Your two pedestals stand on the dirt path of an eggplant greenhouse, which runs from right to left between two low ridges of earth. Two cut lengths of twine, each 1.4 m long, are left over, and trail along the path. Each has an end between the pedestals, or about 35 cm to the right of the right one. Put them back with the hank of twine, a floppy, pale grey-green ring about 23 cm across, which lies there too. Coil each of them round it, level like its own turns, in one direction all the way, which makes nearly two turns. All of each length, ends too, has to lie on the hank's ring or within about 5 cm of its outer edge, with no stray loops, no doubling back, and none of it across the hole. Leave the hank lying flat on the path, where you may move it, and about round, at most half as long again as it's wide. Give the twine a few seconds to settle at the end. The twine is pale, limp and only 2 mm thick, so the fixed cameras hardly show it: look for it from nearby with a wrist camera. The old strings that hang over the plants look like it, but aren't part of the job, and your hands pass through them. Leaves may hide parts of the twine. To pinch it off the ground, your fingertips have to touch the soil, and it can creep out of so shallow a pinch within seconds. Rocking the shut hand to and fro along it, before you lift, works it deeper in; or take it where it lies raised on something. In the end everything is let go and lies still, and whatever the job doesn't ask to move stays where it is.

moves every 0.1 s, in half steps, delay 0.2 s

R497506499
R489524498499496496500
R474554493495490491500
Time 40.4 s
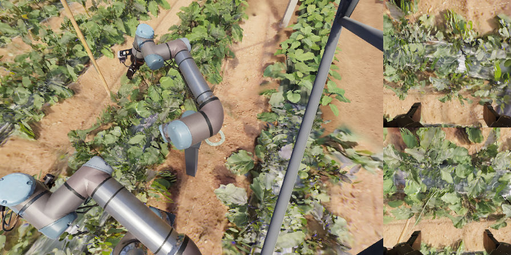C556 R415680468456589513468498405087 L360679296457589515470501405088

R456592485492484486500
R437634471489478478500
R421674451487472473500
R413714424486466465500
R413750392489460459500
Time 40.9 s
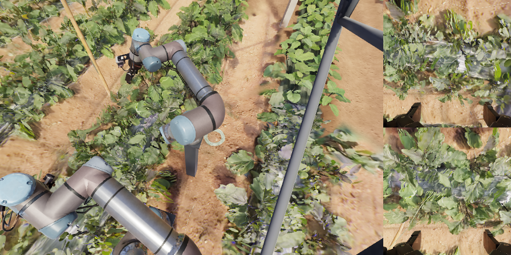C556 R411690467460591508474497404087 L360679296457589515470501405088

R435702405491468467500
R446722377496462463500
R465744348499458460500
R479696373500466468500
R499726342504460462500
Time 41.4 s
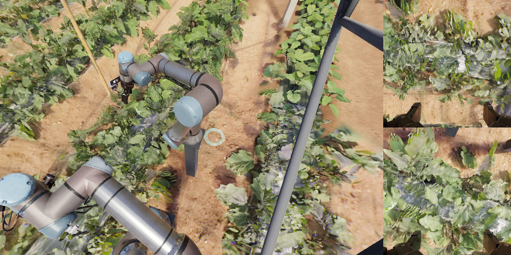C556 R399722453477597497491495401087 L360679296457589515470501405088

R507666379504470473500
R532698350509462467500
R567724324515456460500
R564684355513462467500
R600702339519456465500
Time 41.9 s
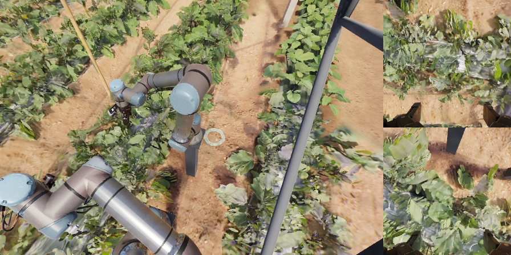C556 R398753432496600496510496401087 L360679296457589515470501405088

R582646385514468475500
R618662373519460471500
R652672372525454471500
R631638400521462477500
R661642405527456475500
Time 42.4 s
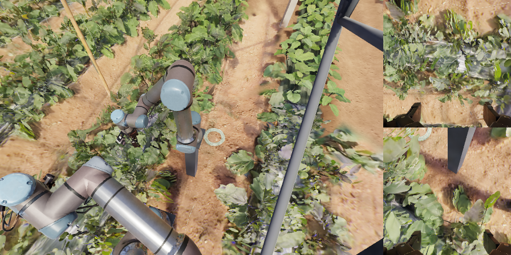C556 R410780410513599505530501405087 L360679296457589515470501405088

R681634423529452476500
R699628438532448477500
R706616456534448478500
R695596478532450483500
R670574496529456487500
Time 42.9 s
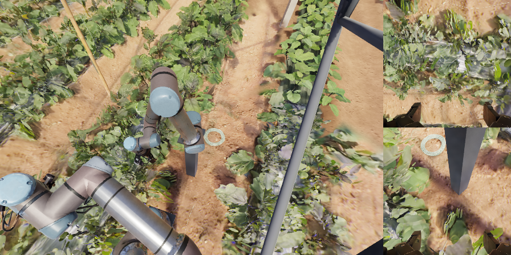C556 R435802395522595523552508415087 L360679296457589515470501405088

R638552508524464491500
R599534513519472495500
R564520510512482498500
R537512507508490499500
R519506504504494499500
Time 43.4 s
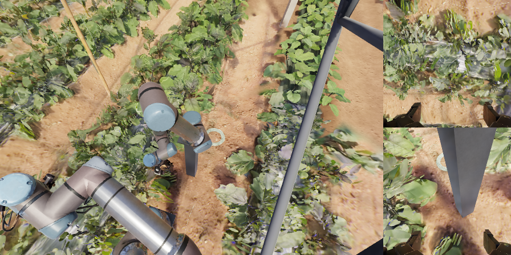C556 R459813394522589541570515430087 L360679296457589515470501405088

R510502503
R504502500
hold
hold
hold
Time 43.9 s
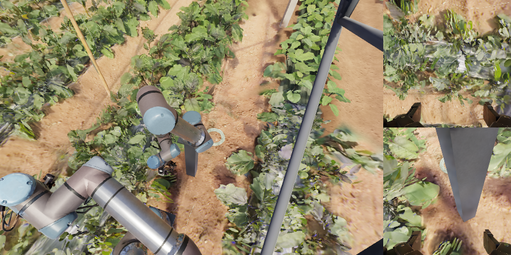C556 R463814395521587544572516433087 L360679296457589515470501405088

R495504493
R485520472498498505500
R471544436495494508500
R459574389491490514500
R456610341484486519500
R468646296479482523500
R481624329483486517500
R509652301479484519500
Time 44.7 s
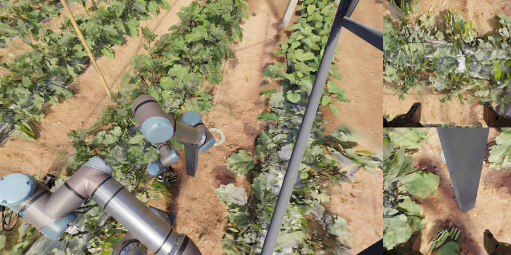C556 R458822383514590542574518436087 L360679296457589515470501405088

R546680281474482516500
R547650323479484512500
R589682303475482512500
R575638357479486508500
R621672341475482508500
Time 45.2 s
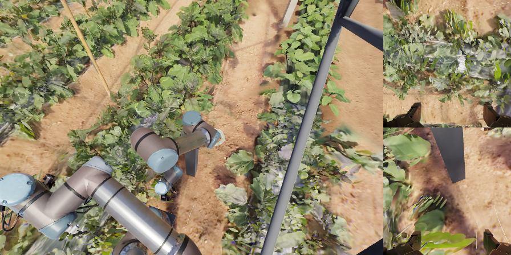C556 R460846353502595532578518441087 L360679296457589515470501405088

R599632384481486505500
R646670373475484503500
R691700379472480500500
R663668407478484500500
R699688423475482497500
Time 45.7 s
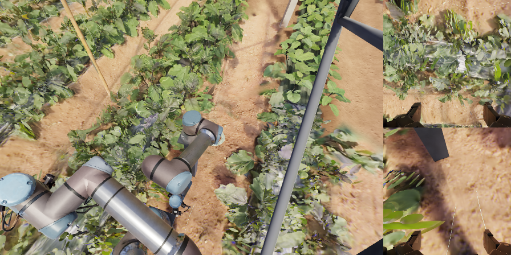C556 R476869332496598521583515446087 L360679296457589515470501405088

R649636453481488496500
R675652469481486495500
R688658487480484493500
R695660504480484493500
R680646516482484492500
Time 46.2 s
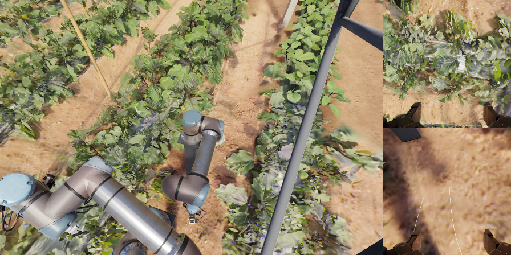C556 R502895320496599509587508452087 L360679296457589515470501405088

R642612522486488492500
R593574518492492495500
R554542511494496496500
R528522506
R513510501
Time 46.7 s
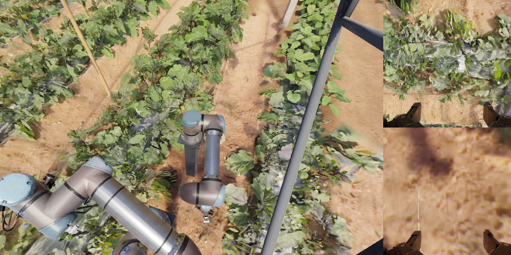C556 R526914322499600501591501458087 L360679296457589515470501405088

R506504500
hold
hold
hold
hold
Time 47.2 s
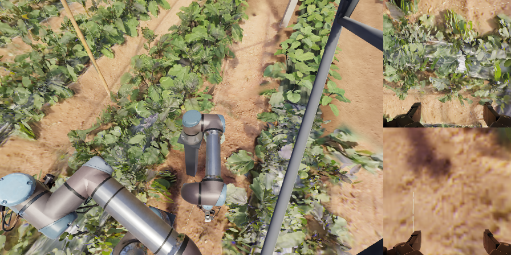C556 R528916323500600500591500458087 L360679296457589515470501405088

hold
R481518505
R440560521
R388614550500504500500
R355658584
R349674608500506500500
R384638592
R414608583
R451566556
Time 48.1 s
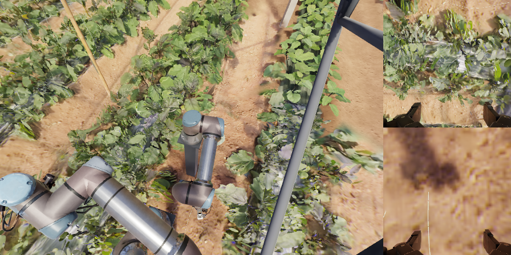C556 R513933330500600500590500457087 L360679296457589515470501405088

R473538534
R486520518
R493510509
R495504504
hold
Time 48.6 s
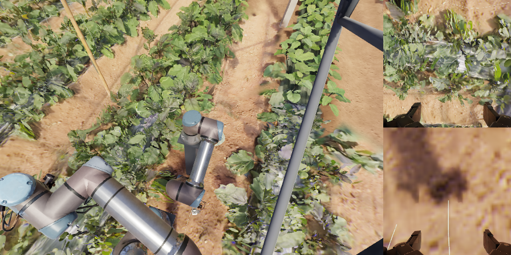C556 R505943339500600500590499456087 L360679296457589515470501405088

hold
hold
hold
hold
R501502502499500498460
R500506504497500497460
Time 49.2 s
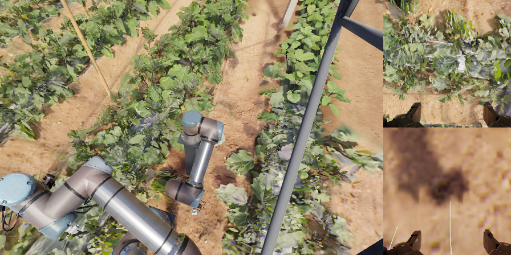C556 R504944339500600500590500456087 L360679296457589515470501405088

R498510507494500496460
R498512511493500494490
R498512511493500494460
R497512510494500496460
R498520507497500497463
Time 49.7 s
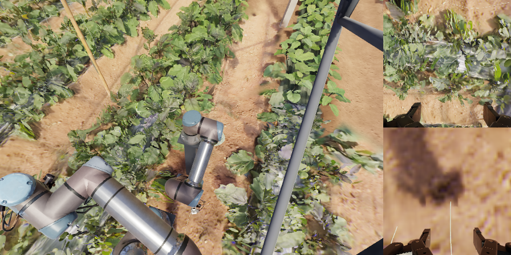C556 R504945340502600498590497456056 L360679296457589515470501405088

R500530504497500499464
R501538502497500499468
R502542499499500498480
R502544499499500498494
R502542499
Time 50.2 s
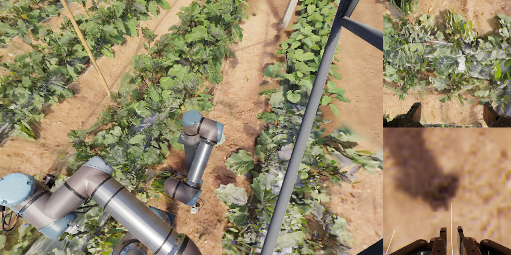C556 R504948341503600496590495456014 L360679296457589515470501405088

R502538499
R503534501
R503532501
R503530501
R503526501
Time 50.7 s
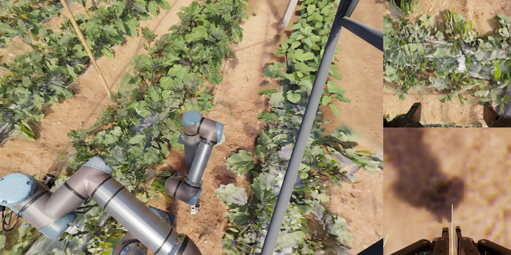C556 R504954340504600495590495456012 L360679296457589515470501405088

R503524501
R503520501
R503516501
R503512501
R503510501
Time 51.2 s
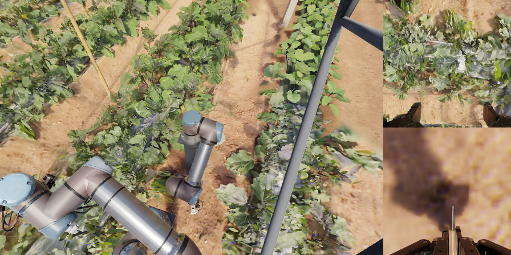C556 R504957340504600495590495456012 L360679296457589515470501405088

R503508501
R503506501
R503506501
R503506501
R503506501
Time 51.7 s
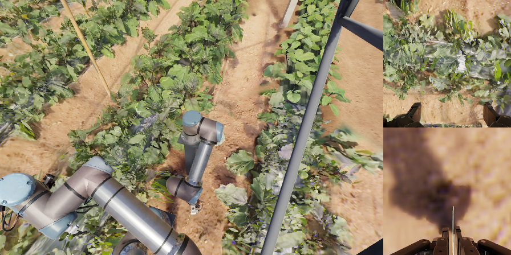C556 R504959340504600495590495456012 L360679296457589515470501405088

R503506501
R503504501
R503504501
R502504499
hold
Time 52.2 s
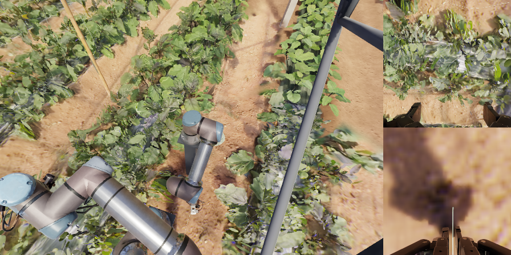C556 R504959340504600495590495456012 L360679296457589515470501405088

R500504500
hold
R500504500
hold
R500504500
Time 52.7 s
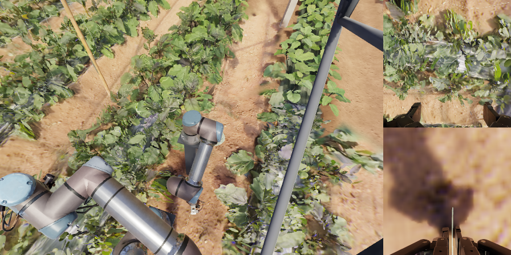C556 R504960340504600495590495456012 L360679296457589515470501405088

hold
R500504500
R500504500
R500504500
R500504500
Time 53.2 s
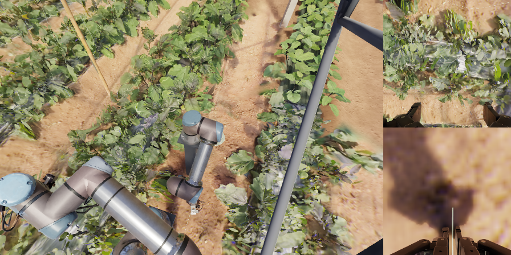C556 R504961340504600495590495456012 L360679296457589515470501405088

R500504500
R500506500
R500506500
R499508498
R500500500
hold
R498490494
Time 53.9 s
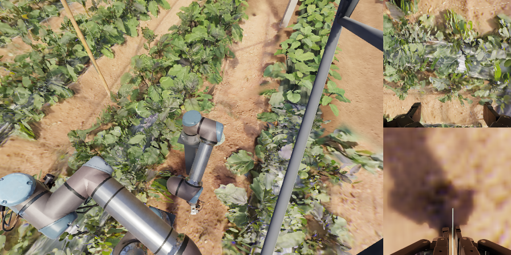C556 R504961341504600496590495456012 L360679296457589515470501405088

R498492494
R499490496
R498492494
R498494494
R499496496
R499496496
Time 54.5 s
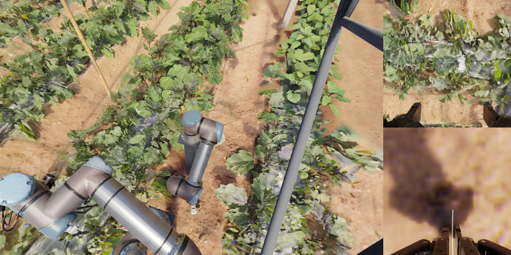C556 R505960341504600496590495456012 L360679296457589515470501405088

R499496496
R499498496
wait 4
R500502500
R500504500
R500506500
R501508502
R501508504
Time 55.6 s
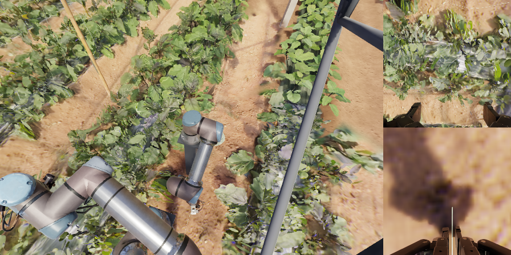C556 R504960340504600495590495456012 L360679296457589515470501405088

R502508506
R502506506
R502504506
R502504506
R502502506
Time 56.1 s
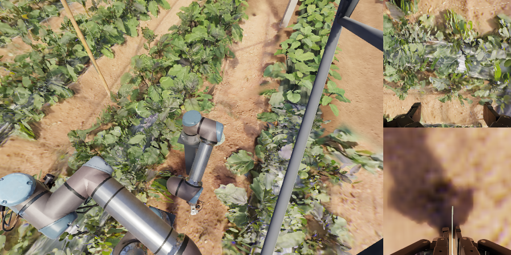C556 R504960340504600495590495456012 L360679296457589515470501405088

R502502506
R501502504
hold
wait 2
R500500500500500500488
R500500500500500500488
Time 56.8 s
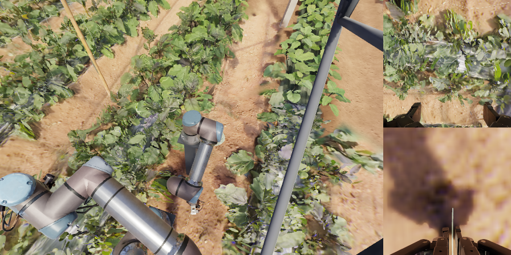C556 R504961340504600495590495456012 L360679296457589515470501405088

R500500500500500500488
hold
R500496500500500500494
hold
hold
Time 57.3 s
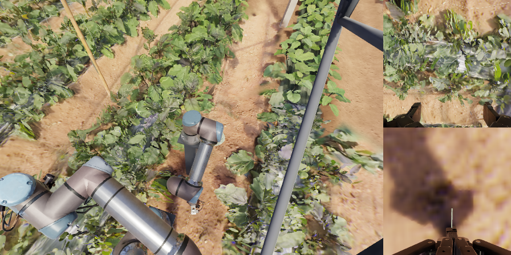C556 R504961340504600495590495456001 L360679296457589515470501405088

R497496499
R497498497
R496498495
R496498495
R497498497
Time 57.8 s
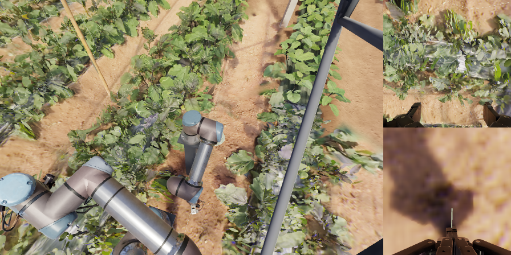C556 R505961341504600496590495456001 L360679296457589515470501405088

hold
hold
hold
hold
hold
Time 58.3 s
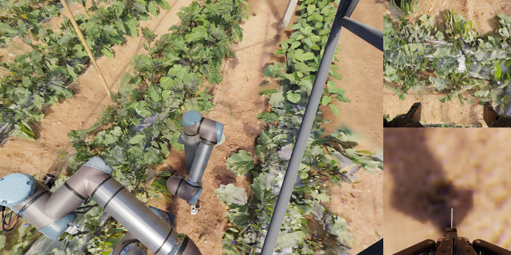C556 R504960340504600495590495456001 L360679296457589515470501405088

R503500501494500502499
R503498501488500507499
R503498501480502510499
R504500505476502511499
R503500503487500505499
R501502504502500499499
R501502504514500492499
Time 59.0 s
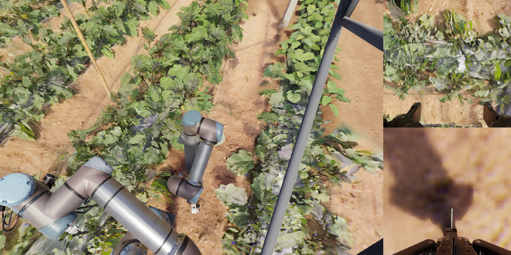C556 R504960340500599488590495456001 L360679296457589515470501405088

R501504504522498489499
R500500500527498487499
R500500500529498487499
R503498501528498485499
R502496499528498485499
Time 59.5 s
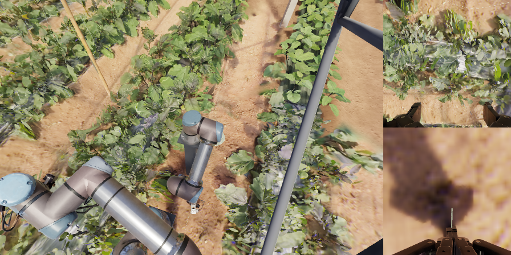C556 R504960340503600495590495456001 L360679296457589515470501405088

R502496499530498484499
R500496500530498484499
R500498500514500492499
R500500500498500501499
R500500500484502508499
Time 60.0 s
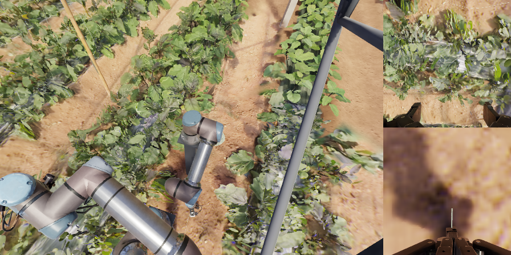C556 R504960341511599510590495456001 L360679296457589515470501405088

R499502498473502513499
R505504507470502516499
R504504505468502517499
R504502505466502517499
R504500505466502517499
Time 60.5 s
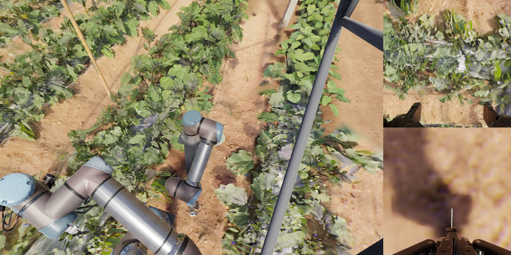C556 R504960340507600502590494456001 L360679296457589515470501405088

R501498504466502517499
R502498506465502516499
R502498506465502516499
R504498505463502516499
R504498505482502509499
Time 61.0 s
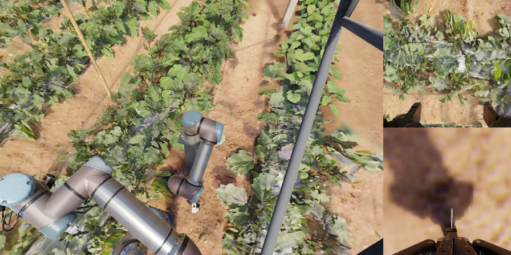C556 R504960340498599484590495456001 L360679296457589515470501405088

R504500505498500501499
R504502505515500494499
R504504505524498489499
R503504501531498486499
R503504501532498483499
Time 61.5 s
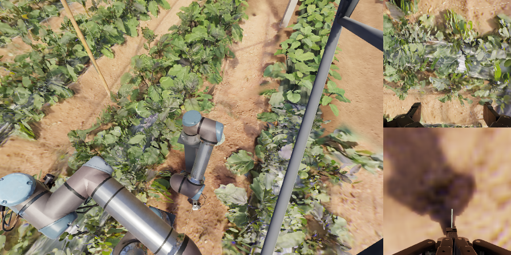C556 R504960340494597477589495456001 L360679296457589515470501405088

R500502500534498483499
R500500500534498483499
R500498500534498483499
R500498500534498483499
R501496502534498483499
